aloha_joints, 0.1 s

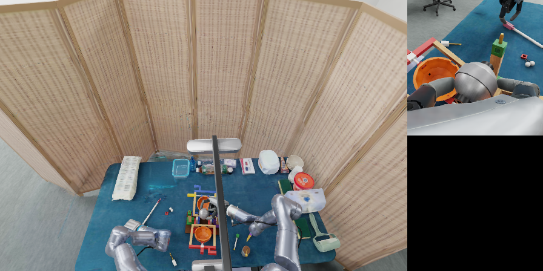R joints 71 -80 -5 -94 -58 49 26, 379 -1 139, -39 80 -46, 90 44 0, 55, tips -14 91 128, -23 141 135, -28 81 85, -45 83 78, -63 85 73. L joints -48 -95 -22 -90 -23 102 40, 344 382 28, 22 -10 -97, 46 89 1, 32, tips -4 91 123, 14 123 147, 16 84 79, 34 90 74, 51 88 66. Camera -97 30 1247, 69 -3 -72, -4 -100 0
[-0.842, -1.660, -0.388, -1.576, -0.405, 1.782, 0.692, 0.31, -0.004, 0.091, 0.123, 0.014, 0.123, 0.147, 0.016, 0.084, 0.079, 0.034, 0.090, 0.074, 0.051, 0.088, 0.066, 1.231, -1.400, -0.091, -1.644, -1.018, 0.849, 0.447, 0.52, -0.014, 0.091, 0.128, -0.023, 0.141, 0.135, -0.028, 0.081, 0.085, -0.045, 0.083, 0.078, -0.063, 0.085, 0.073]

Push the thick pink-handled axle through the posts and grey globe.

[-0.843, -1.702, -0.368, -1.500, -0.385, 1.739, 0.694, 0.29, -0.004, 0.091, 0.123, 0.014, 0.123, 0.147, 0.016, 0.084, 0.079, 0.034, 0.090, 0.074, 0.051, 0.088, 0.066, 1.231, -1.400, -0.091, -1.644, -1.018, 0.849, 0.447, 0.11, -0.014, 0.090, 0.129, -0.023, 0.140, 0.135, -0.028, 0.081, 0.085, -0.045, 0.083, 0.078, -0.063, 0.085, 0.073]
